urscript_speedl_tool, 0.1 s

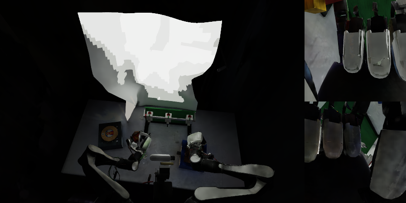R 260 1116 403, -13 99 1, -7 1 -100, 21, tips 44 96 68, 47 49 74, 26 76 7, 41 75 -7, 54 72 -21. L -131 1197 532, -41 71 56, 81 1 58, 52, tips 45 -109 69, 44 -31 73, 25 -71 7, 30 -78 -17, 50 -69 -22. Camera 1288, -1 83 56, 100 2 0

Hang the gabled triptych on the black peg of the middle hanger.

speedl(in_tool([0.000, 0.000, 0.000, 0.00, 0.00, 0.00]), a=5) # right
rq_move(182) # right
set_thumb([0.000, 0.000, 0.000]) # right
set_index([0.000, 0.000, 0.000]) # right
set_middle([0.000, 0.000, 0.000]) # right
set_ring([0.000, 0.000, 0.000]) # right
set_little([0.000, 0.000, 0.000]) # right
speedl(in_tool([0.004, -0.021, -0.046, 0.50, -0.05, 0.55]), a=5) # left
rq_move(234) # left
set_thumb([0.000, 0.000, 0.000]) # left
set_index([0.000, 0.000, 0.000]) # left
set_middle([0.000, 0.000, 0.000]) # left
set_ring([0.000, 0.000, 0.000]) # left
set_little([0.000, 0.000, 0.000]) # left
